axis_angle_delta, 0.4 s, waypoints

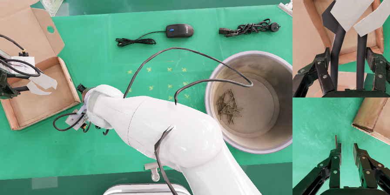R 413 180 18, 21 29 -93, 58 73 36, 22. L 430 372 177, 2 4 -100, -99 -12 -2, 64. Camera 252 -20 953, 16 0 -99, -2 -100 0

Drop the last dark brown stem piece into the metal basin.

right position: -6.4 -9.4 -0.4; rotation: -0.81 0.58 -0.01 16.7; gripper: 2.2
left position: 0.0 0.0 0.0; rotation: -0.52 -0.85 -0.09 0.1; gripper: 2.3
